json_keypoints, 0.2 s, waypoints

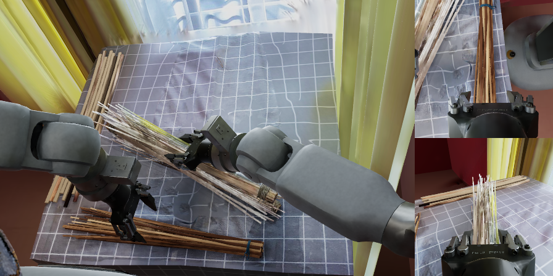R 511 136 72, 39 79 -48, 90 -44 0, 48. L 317 152 74, -1 -14 -99, -100 10 0, 72. Camera -11 -189 858, 55 25 -79, 13 -97 -21
{"right": {"points": [464.0, 41.9, 129.2, 480.1, 151.4, 71.6, 541.1, 121.4, 71.7]}, "left": {"points": [318.2, 168.3, 192.6, 271.2, 156.3, 73.7, 362.4, 147.1, 73.9]}}

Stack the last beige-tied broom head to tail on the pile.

{"right": {"points": [462.9, 43.2, 121.3, 498.6, 142.9, 63.7, 519.7, 132.6, 63.7]}, "left": {"points": [317.9, 168.1, 192.6, 270.9, 156.2, 73.6, 362.4, 147.2, 73.9]}}
